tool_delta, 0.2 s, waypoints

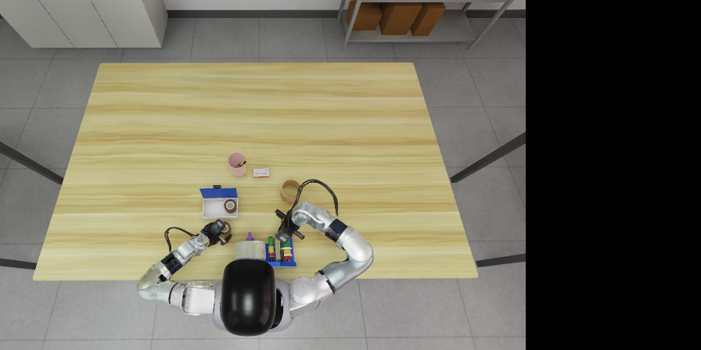R 64 944 198, -37 91 -15, 82 25 -52, 0. L -153 1070 231, 41 77 49, -77 0 64, 69. Camera 1101, 0 92 40, 100 0 0

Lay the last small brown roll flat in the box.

R468487512502496499500 L499502504500499501501
